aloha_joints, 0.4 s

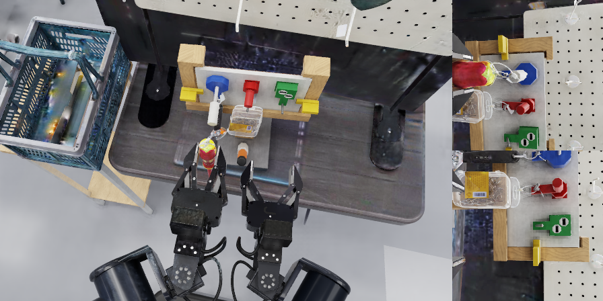R joints -23 -22 79 -84 -30 -20 -62, 449 3 175, 99 10 -6, 10 -99 -1, 71. L joints 5 32 -45 -115 19 0 53, 430 121 239, 100 7 -6, 7 -100 -2, 30. Camera 231 46 857, 32 7 -94, 21 -98 0
[0.087, 0.556, -0.786, -2.004, 0.325, -0.003, 0.923, 0.28, -0.401, -0.382, 1.383, -1.470, -0.519, -0.352, -1.089, 0.66]

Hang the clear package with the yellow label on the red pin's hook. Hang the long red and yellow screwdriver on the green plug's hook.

[0.007, 0.376, -0.845, -1.909, 0.267, 0.079, 0.995, 0.16, -0.344, -0.494, 1.399, -1.521, -0.494, -0.429, -1.092, 0.67]
